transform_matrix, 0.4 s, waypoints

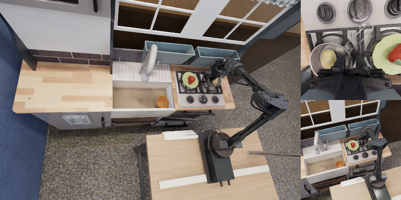R 351 -31 60, -3 -6 -100, 7 100 -6, 23. Camera 0 499 700, 32 -26 -91, -9 -96 25
matrix: -0.997 0.072 -0.028 0.351 0.074 0.996 -0.059 -0.031 0.024 -0.060 -0.998 0.060; gripper: 0.023

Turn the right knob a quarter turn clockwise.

matrix: -0.999 0.035 0.011 0.315 0.034 0.998 -0.049 -0.051 -0.012 -0.049 -0.999 0.093
